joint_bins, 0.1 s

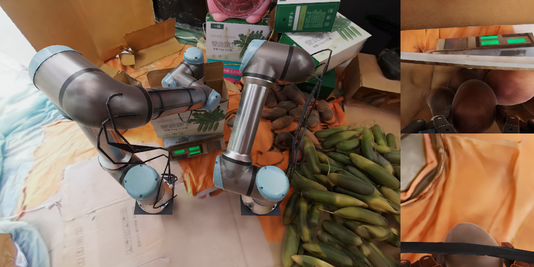R joints 73 -35 86 -132 -82 42, 673 -251 26, -10 18 -98, 86 51 0, 79. L joints 51 -84 124 -132 -91 -49, 433 38 264, 1 -4 -100, -19 98 -4, 63. Camera -198 5 1128, 47 3 -88, 1 -100 -2

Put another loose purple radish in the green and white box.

128 127 128 129 128 128 115 128 128 128 128 128 128 231
